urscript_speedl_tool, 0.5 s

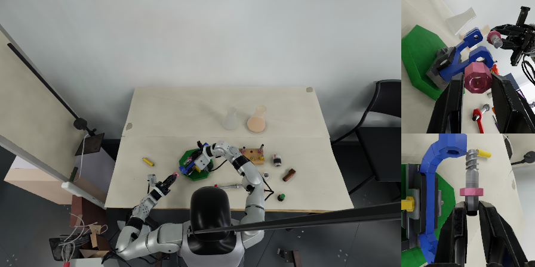R -64 915 447, -78 62 8, -52 -71 47, 12. L -148 954 367, 68 -2 73, 40 -83 -39, 24. Camera 1053, -2 85 53, 100 3 0

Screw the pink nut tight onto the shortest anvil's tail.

speedl(in_tool([0.000, 0.000, 0.000, 0.00, 0.00, 0.00]), a=5) # right
rq_move(255) # right
speedl(in_tool([0.000, 0.000, 0.001, 0.00, 0.00, 0.00]), a=5) # left
rq_move(255) # left
